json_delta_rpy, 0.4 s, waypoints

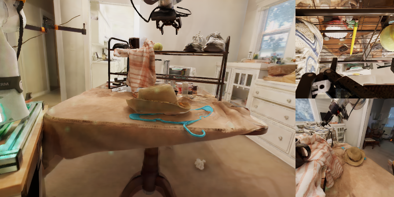R 783 195 420, 53 44 -72, -63 77 1, 88. Camera 203 -660 244, 45 86 -23, 89 -45 6

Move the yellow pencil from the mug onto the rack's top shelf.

{"done": true}
